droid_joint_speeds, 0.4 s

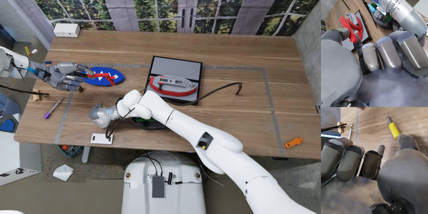R joints -12 1 -65 -70 -142 42 -27, 477 272 40, 74 30 -61, 35 -94 -3, 33, tips -68 -142 227, -67 -186 228, -31 -144 132, -12 -150 119, 3 -158 114. L joints 5 63 38 -82 -50 76 -49, 536 253 266, -14 -99 -3, -3 4 -100, 8, tips -61 155 217, -61 172 218, -29 146 128, -12 151 120, 5 160 111. Camera 121 -9 855, 42 1 -91, 0 -100 -2

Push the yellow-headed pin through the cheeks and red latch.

[0.06, 0.00, -0.07, 0.05, 0.07, -0.03, 0.00, 0.63, 0.000, 0.000, 0.000, 0.000, 0.000, 0.000, 0.000, 0.000, 0.000, 0.000, 0.000, 0.000, 0.000, 0.000, 0.000, -0.01, 0.01, 0.02, 0.00, -0.05, -0.01, 0.03, 1.00, 0.000, 0.000, 0.000, 0.000, 0.000, 0.000, 0.000, 0.000, 0.000, 0.000, 0.000, 0.000, 0.000, 0.000, 0.000]
